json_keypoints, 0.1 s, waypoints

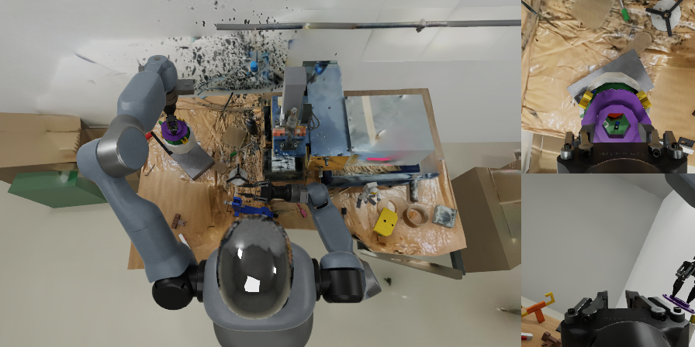R 320 73 241, 3 99 16, 90 -10 43, 25. L 563 327 292, -3 16 -99, -97 -24 -1, 60. Camera -16 -15 1283, 36 1 -93, -1 -100 -1
{"right": {"points": [316.7, -45.7, 221.3, 299.7, 74.8, 231.5, 339.8, 70.5, 250.6]}, "left": {"points": [566.9, 307.4, 410.2, 524.2, 317.4, 291.6, 601.8, 336.2, 292.2]}}

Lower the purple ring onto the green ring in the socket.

{"right": {"points": [316.5, -44.9, 221.9, 299.9, 75.7, 232.2, 340.5, 71.1, 251.7]}, "left": {"points": [567.3, 307.0, 409.7, 533.1, 318.9, 291.1, 594.0, 333.5, 291.5]}}
